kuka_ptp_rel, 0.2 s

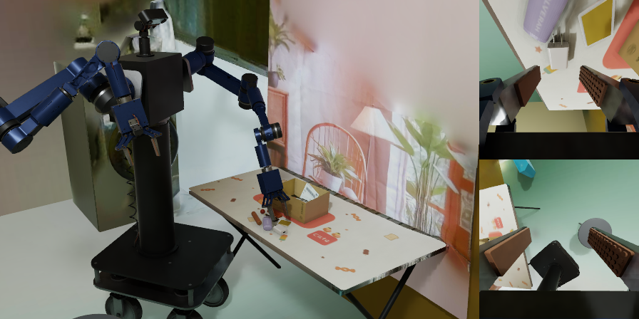R joints 51 -54 -153 -71 -117 -101, 237 -505 425, 29 1 -96, -65 -73 -20, 75. L joints 14 98 -37 106 -42 -30, 529 -36 69, 37 -25 -90, 60 80 3, 55. Camera 941 -1612 897, -32 88 -34, 94 34 0

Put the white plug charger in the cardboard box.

L: PTP_REL {A1 3.44, A2 3.18, A3 7.27, A4 -3.27, A5 5.80, A6 5.13}
L: GRIP(53.5)
